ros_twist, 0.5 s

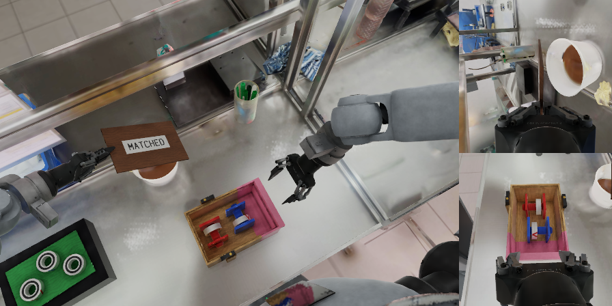R 307 -134 168, -1 49 -87, 100 3 0, 70. L 586 218 195, 37 -81 -45, -3 48 -88, 6. Camera 129 85 988, 37 -17 -91, -42 -91 0

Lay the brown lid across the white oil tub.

right_twist: {linear: {x: 0.000, y: 0.000, z: 0.000}, angular: {x: 0.00, y: 0.00, z: 0.00}}
right_gripper: {position: 0.070}
left_twist: {linear: {x: -0.007, y: 0.010, z: -0.069}, angular: {x: -0.01, y: -0.01, z: 0.00}}
left_gripper: {position: 0.005}
